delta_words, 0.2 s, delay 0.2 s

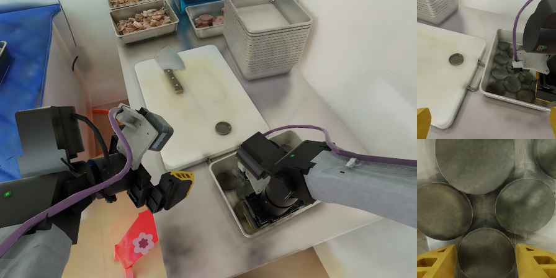R 122 567 200, -4 100 8, 91 0 43, 44. L -71 375 229, 68 48 55, 64 -2 -77, 93. Camera 593, -1 81 58, 100 1 0

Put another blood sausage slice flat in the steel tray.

R right 2 down 3 away 1 tipright 1 close 5 L tipaway 0
